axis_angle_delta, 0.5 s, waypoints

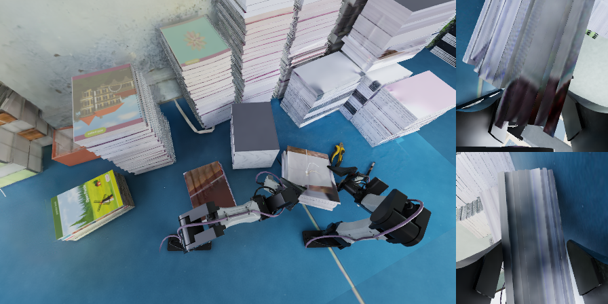R 290 -368 66, 84 42 -33, -40 7 -92, 87. L 178 -186 134, 50 -70 -52, 50 -26 83, 64. Camera -7 116 921, 45 1 -89, -2 -100 -2

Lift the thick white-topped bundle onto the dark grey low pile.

right position: 0.9 0.5 -0.2; rotation: 0.41 -0.91 0.04 5.0; gripper: 8.7
left position: 0.0 -0.6 1.3; rotation: -0.98 -0.19 -0.10 5.6; gripper: 3.0
